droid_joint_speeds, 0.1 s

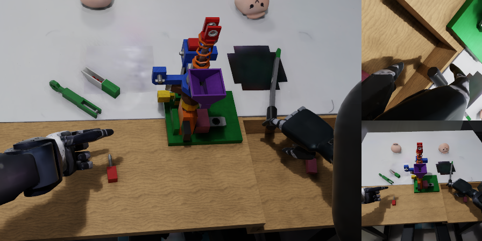R joints -19 -25 11 -6 -60 -18 30, 463 -179 37, 35 17 -92, 67 64 38, 69, tips -3 83 171, -6 168 185, -16 93 120, -33 96 122, -55 97 120. L joints -65 74 -81 -31 -129 4 52, 417 216 157, 43 -88 -19, 49 41 -77, 46, tips -1 105 160, -1 173 167, 8 104 106, 27 105 107, 46 109 110. Camera 3 195 849, 53 -16 -83, -9 -99 13

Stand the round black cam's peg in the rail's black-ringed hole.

[0.08, -0.58, 0.64, 0.04, -0.31, 0.06, -0.86, 0.15, 0.000, 0.000, 0.000, 0.000, 0.000, 0.000, 0.000, 0.000, 0.000, 0.000, 0.000, 0.000, 0.000, 0.000, 0.000, 0.00, 0.00, 0.00, 0.00, 0.00, 0.00, 0.00, 0.44, 0.000, 0.000, 0.000, 0.000, 0.000, 0.000, 0.000, 0.000, 0.000, 0.000, 0.000, 0.000, 0.000, 0.000, 0.000]
